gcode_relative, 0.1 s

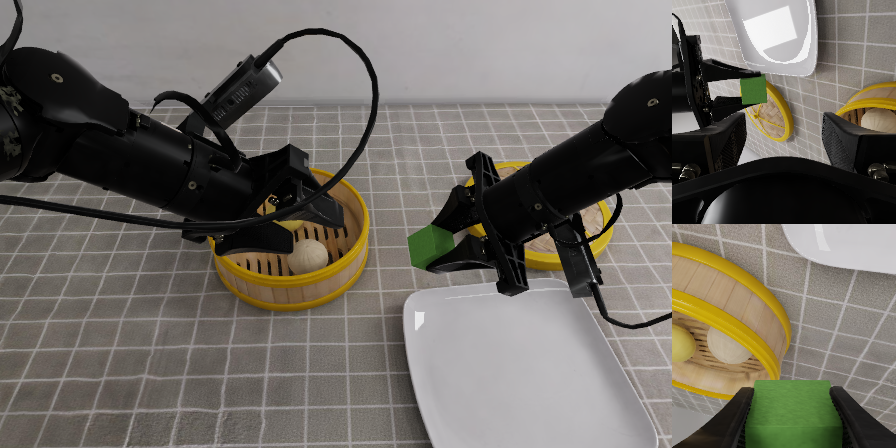R 334 -70 152, 15 61 -78, -97 -6 -23, 31. L 305 65 219, 21 -70 -68, 16 71 -68, 59. Camera 6 37 532, 69 0 -72, 0 -100 0

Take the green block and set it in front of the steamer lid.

T1 G91 G1 X2.8 Y-26.9 Z-2.9 A-4.7 B1.6 C-1.0 S14.6
T2 G91 G1 X-0.3 Y0.8 Z1.3 A0.0 B0.0 C0.0 S60.4
